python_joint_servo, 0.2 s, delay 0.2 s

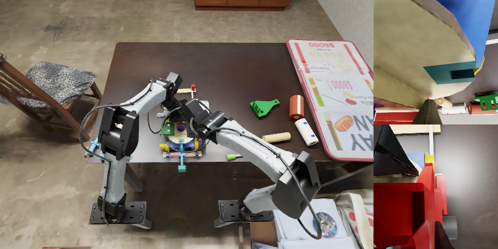R joints 42 83 66 -47 20 35, 293 -66 165, 54 2 -84, 3 -100 0, 8. L joints -26 124 102 -60 34 -106, 363 -32 99, -13 -57 -81, 97 -22 0, 0. Camera -98 -2 843, 51 -2 -86, -2 -100 2
right.servo_j([0.734, 1.449, 1.157, -0.825, 0.350, 0.614])
right.gripper.move(0.008)
left.servo_j([-0.450, 2.162, 1.783, -1.039, 0.602, -1.846])
left.gripper.move(0.000)

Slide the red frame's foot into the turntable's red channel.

right.servo_j([0.706, 1.493, 1.180, -0.812, 0.336, 0.584])
right.gripper.move(0.000)
left.servo_j([-0.455, 2.156, 1.770, -1.047, 0.602, -1.844])
